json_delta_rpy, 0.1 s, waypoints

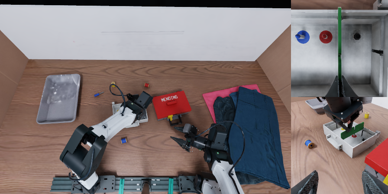R 216 -128 151, 42 86 -28, 90 -44 -3, 47. L 344 62 72, 35 6 -93, 17 -99 0, 2. Camera 41 18 876, 45 -1 -89, 0 -100 1

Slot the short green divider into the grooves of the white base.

{"right": {"position": {"x": 0.0, "y": -0.4, "z": -0.8}, "rotation": {"roll": 0.0, "pitch": 0.0, "yaw": 0.2}, "grip": 0.53}, "left": {"position": {"x": 1.2, "y": -1.3, "z": -12.3}, "rotation": {"roll": -0.5, "pitch": -0.4, "yaw": 0.1}, "grip": 0.00}}
